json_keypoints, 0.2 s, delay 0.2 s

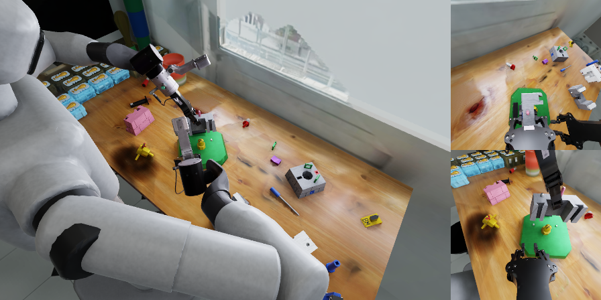R 320 -8 69, 39 66 -65, 86 -51 0, 26. L 434 60 128, 30 -44 -85, -54 -81 23, 32. Camera 49 -447 735, 45 43 -78, 69 -73 0
{"right": {"points": [273.2, -86.8, 146.7, 299.9, 3.8, 69.2, 339.4, -19.3, 69.3]}, "left": {"points": [397.6, 112.7, 230.2, 419.7, 39.1, 134.4, 447.7, 81.5, 122.5]}}

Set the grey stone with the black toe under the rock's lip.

{"right": {"points": [273.3, -86.9, 146.6, 299.6, 3.9, 69.2, 339.8, -19.5, 69.3]}, "left": {"points": [395.3, 108.7, 205.8, 426.0, 47.6, 106.7, 436.9, 63.8, 102.1]}}
